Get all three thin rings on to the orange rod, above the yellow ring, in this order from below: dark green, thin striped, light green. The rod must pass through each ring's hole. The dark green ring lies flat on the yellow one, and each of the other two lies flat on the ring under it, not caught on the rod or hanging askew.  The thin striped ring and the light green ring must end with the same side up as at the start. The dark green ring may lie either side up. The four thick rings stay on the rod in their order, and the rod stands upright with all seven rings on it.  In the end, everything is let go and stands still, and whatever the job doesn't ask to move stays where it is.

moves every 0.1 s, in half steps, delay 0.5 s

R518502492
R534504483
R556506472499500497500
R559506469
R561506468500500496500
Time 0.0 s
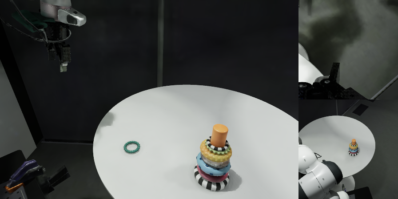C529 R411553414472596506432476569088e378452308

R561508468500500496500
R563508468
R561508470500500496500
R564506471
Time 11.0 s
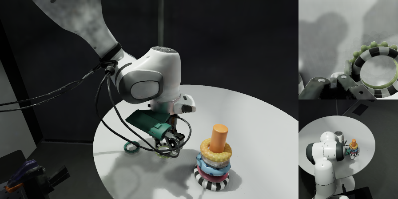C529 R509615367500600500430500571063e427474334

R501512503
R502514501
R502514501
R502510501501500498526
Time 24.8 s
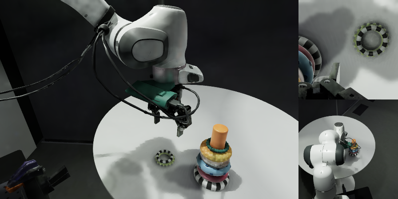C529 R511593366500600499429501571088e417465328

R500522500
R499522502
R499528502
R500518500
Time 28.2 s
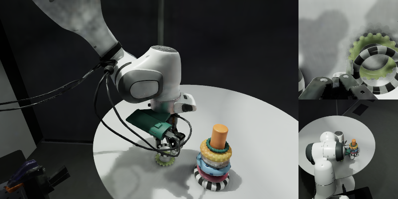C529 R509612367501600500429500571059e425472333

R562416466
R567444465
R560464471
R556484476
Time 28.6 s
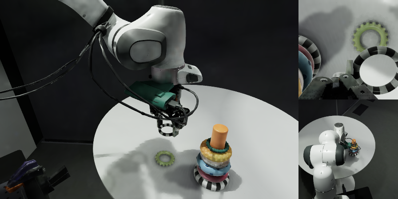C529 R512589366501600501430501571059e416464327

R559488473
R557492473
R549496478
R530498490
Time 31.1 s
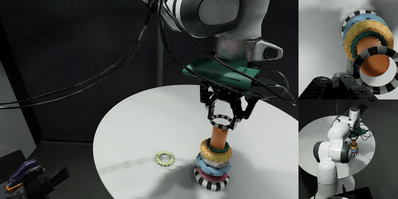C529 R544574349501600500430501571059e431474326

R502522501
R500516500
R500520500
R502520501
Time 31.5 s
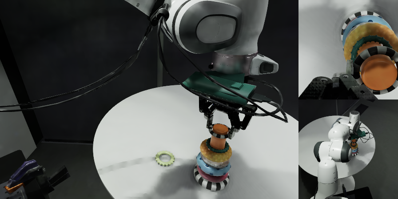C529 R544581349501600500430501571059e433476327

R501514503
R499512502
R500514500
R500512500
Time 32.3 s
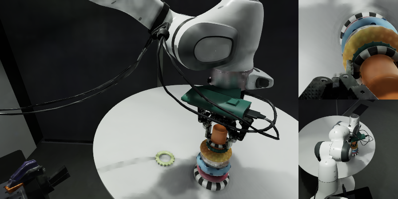C529 R544589349501600500430501571059e435478328

R500502500500500500512
hold
hold
hold
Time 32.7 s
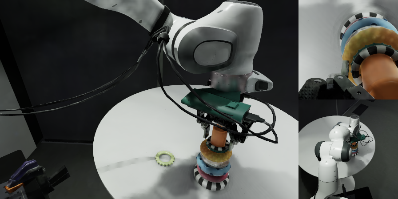C529 R545590349501600500430500571073e435479328

R500480500
R500462500
R496428500
R491412501
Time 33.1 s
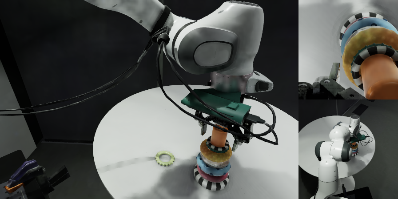C529 R545590349501600500430500571088e435478328

R476424508
R462444516
R447478522
R440492524
R437506525
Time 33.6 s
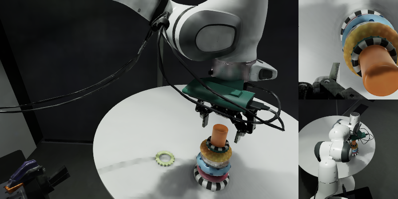C529 R545581350501600501430500571088e433476327

R439512526
R441520527
R441526525
R447536522
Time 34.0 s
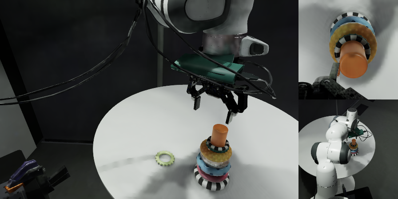C529 R537571354500600501430500571088e426469325

R452542520
R459550517
R464552516
R472558513
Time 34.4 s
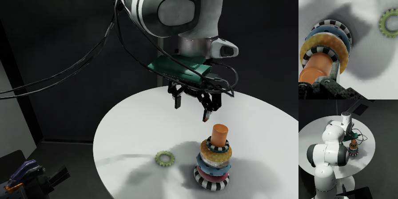C529 R525574360500600501430500571088e419465325

R476562512
R482566508
R484564509
R489564507
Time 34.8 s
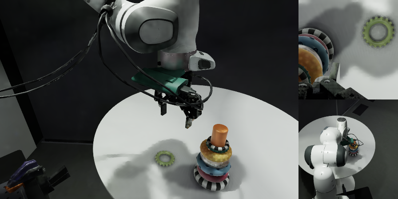C529 R515583364500600500430500571088e416463325

R492566505
R497562503
R497552501
R499530502
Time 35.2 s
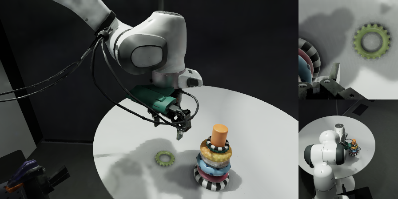C529 R510596366501600500430500571088e418466328

R499522502
R499522502
R500526500
R502518501
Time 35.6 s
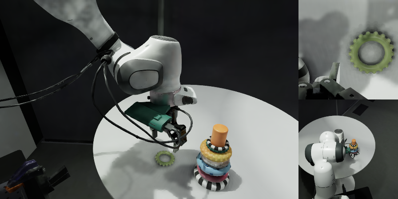C529 R509609367501600500430501571088e423470332

R502510501
R502508501
R500516500
R502514501
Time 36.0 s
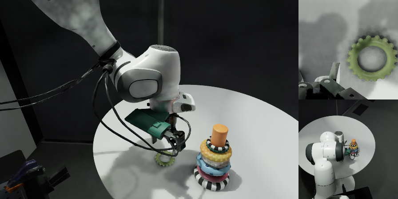C529 R508615367501600500430500571088e426473334

R501514503
R502512501
R500508500
hold
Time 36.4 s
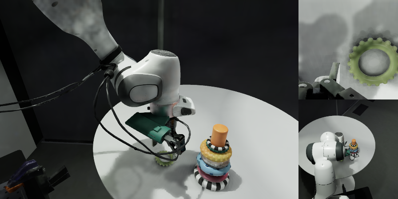C529 R508617367501600500430500571088e427474335

hold
hold
hold
R500504500
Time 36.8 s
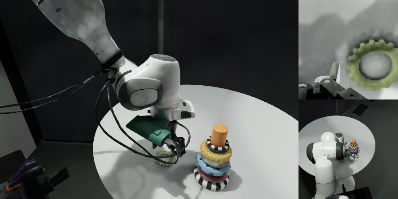C529 R509620367501600500430500571088e428476335

R500512500
R502518501
R504518501500500500460
R504514501500500500460
R502506501500500500460
R502504501500500500467
R502502501500500500476
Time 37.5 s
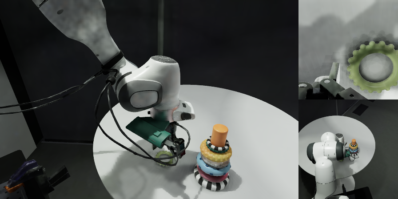C529 R508621367500600500430500571088e429476336

R502502501500500500480
R502502501500500500480
R502482501500500500480
R500462500
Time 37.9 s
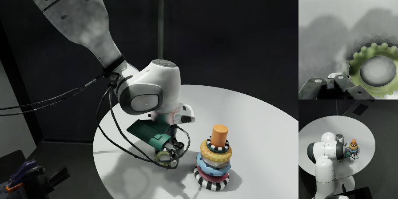C529 R509624367500600500430500571065e430478336

R501426498
R498404495
R500390494
R503384493
R515384489
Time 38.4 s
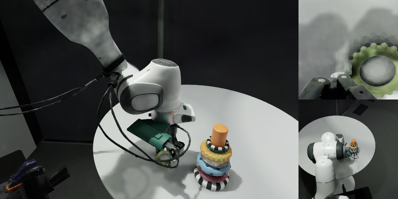C529 R509622367500600501430500571063e429477336

R521384484
R538392478
R549400472
R557434468
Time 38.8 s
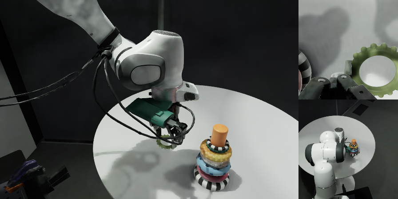C529 R510602367500600501430500571063e421468330

R556462470
R562492472
R566498472
R560500471
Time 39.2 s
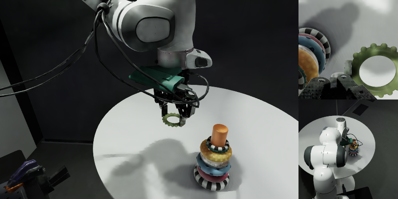C529 R516578364501600501430500571063e415463324

R550498476
R528498487
R523500490
R523500490
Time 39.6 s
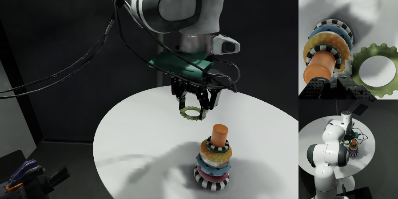C529 R528571358501600500430500571063e419465324

R527502487
R516500491
R510500495
R510498495
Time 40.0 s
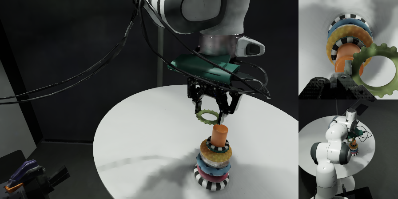C529 R537571353500600500430500571062e426469325

R514502492
R514502492
R513502494
R512502496
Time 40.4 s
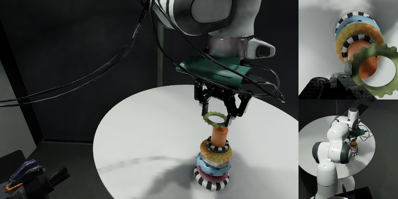C529 R541572351500600501430500571062e429472325

R508502497
hold
hold
hold
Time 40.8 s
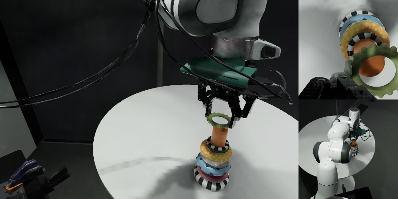C529 R543572350500600501430500571062e430473325

hold
hold
R498504499
R496510499
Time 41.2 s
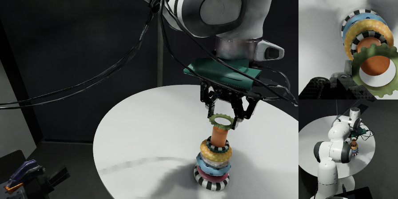C529 R545572350500600500430500571062e431474325

R496520499
R500524500
R502530501
R502532501
R502534501
R502532501
R502522501
R502518501
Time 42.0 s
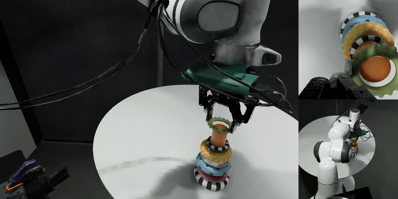C529 R544576349500600500430500571062e432474326

R502516501
R502518501
R502518501
R502516501
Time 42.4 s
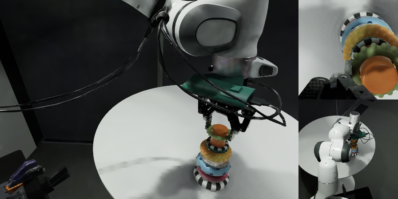C529 R544582349500600500430500571062e433476327

R502516501
R502512501
R502508501501500498526
R502504501501500498526
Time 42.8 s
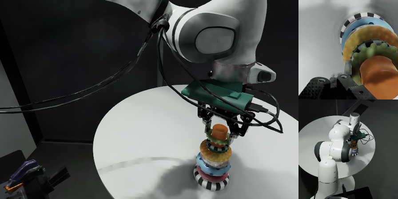C529 R544585349500600500430500571062e434477327

R499504502500500500526
R499502502500500500517
R500500500500500500509
hold
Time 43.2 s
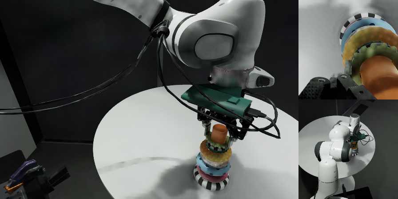C529 R544587349500600500430500571062e435478327

hold
R502482501
R502464501
R498432499
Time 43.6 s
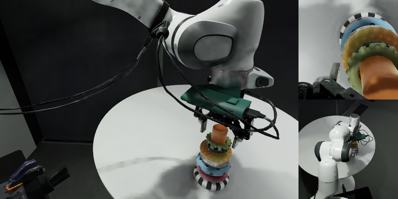C529 R544588349501600500430500571088e435477327

R496416499
R496420499
R498432499
R501458498
R501470498
